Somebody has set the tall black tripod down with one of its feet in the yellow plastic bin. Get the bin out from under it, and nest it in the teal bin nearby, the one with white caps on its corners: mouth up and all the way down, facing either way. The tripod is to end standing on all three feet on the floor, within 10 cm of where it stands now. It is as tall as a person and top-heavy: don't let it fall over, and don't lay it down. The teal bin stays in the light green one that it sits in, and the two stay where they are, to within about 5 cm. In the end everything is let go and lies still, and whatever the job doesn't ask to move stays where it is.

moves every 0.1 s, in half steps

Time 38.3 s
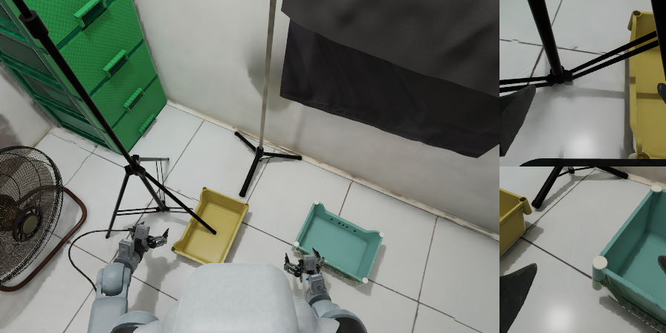C563 R553815328487558580598497517102e583739185 L416817351520560578597498477102e413756204

R485502515498494500460 L498474504504500498500
R468506530496488500460 L494448508510498499500
R459504542498484502464 L491428509514498499500
R457506541498482502484 L493424510514498497500
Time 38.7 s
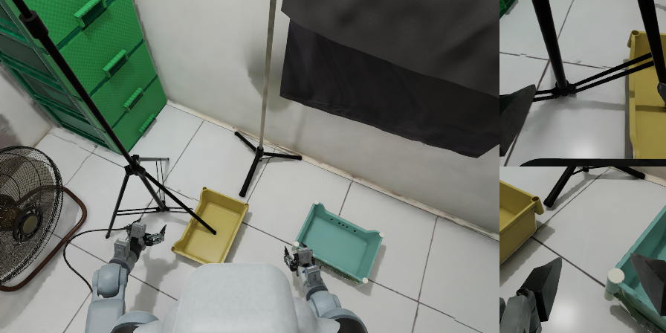C563 R547816333480560578597498526060e586744191 L415807353519554582597499478102e413755202

R459508542496484502495 L491426509514500499500
R457508541496484502500 L493426510514500499500
R455506543498482502500e528536564 L493426510512498497500
R457508541496484500500e530534566 L493424510514498497500
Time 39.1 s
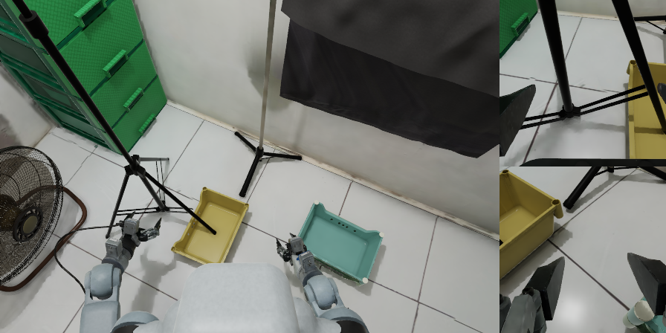C563 R538817341471562573593500537057e590752203 L413793355520546587598499479102e414754200

R459510542496484500500 L491426509514498499500e495490492
R455508541496482502500 L491426509514498499500e492490494
R459510542496482502500 L491426509514500499500
R459510544498484502500 L491426509514498499500
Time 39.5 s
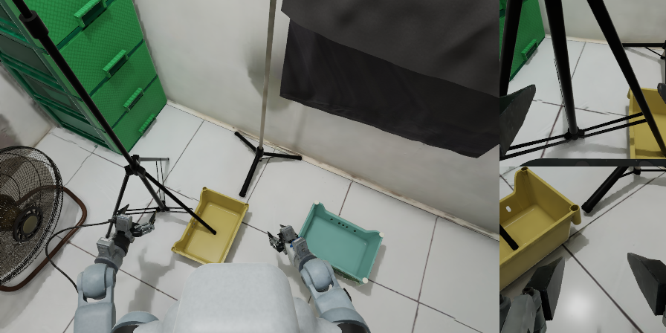C563 R529819349461563567587502549057e594758216 L412778357519537591598500480102e414752199

R459512542496484500500 L491424509512498499500
R459514540496484500500e517518577 L493424510512498497500
R461510544496484500500e519514581 L493424510514500499500
R461514542496482500500 L493424510514500499500
